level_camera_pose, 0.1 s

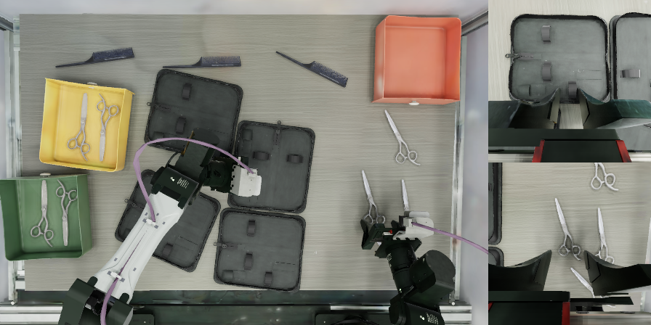R 351 797 -179, 1 72 70, 100 1 -2, 68. L 9 822 -56, 78 62 -9, -11 -1 -99, 40. Camera 844, 2 100 -3, 100 -2 0
R588699205501572570600501498068 L502705236578562491489499401040

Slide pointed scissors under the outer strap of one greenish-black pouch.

R588699205501572570600501498069 L502705236578562491489499401027
